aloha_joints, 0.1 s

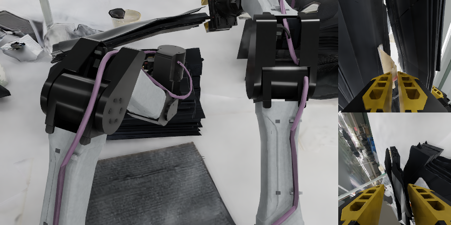R joints -7 132 127 -33 -24 81, 627 -175 306, 76 33 -56, -57 -8 -82, 46. L joints -30 121 69 37 -33 -96, 529 -29 220, 97 8 -22, 22 -3 97, 8. Camera -257 32 742, 76 -9 -65, -12 -99 1
[-0.526, 2.119, 1.202, 0.650, -0.583, -1.677, 0.09, -0.116, 2.305, 2.216, -0.570, -0.426, 1.417, 0.49]

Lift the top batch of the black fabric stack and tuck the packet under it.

[-0.596, 2.082, 1.049, 0.790, -0.631, -1.708, 0.00, -0.110, 2.302, 2.209, -0.566, -0.417, 1.431, 0.05]
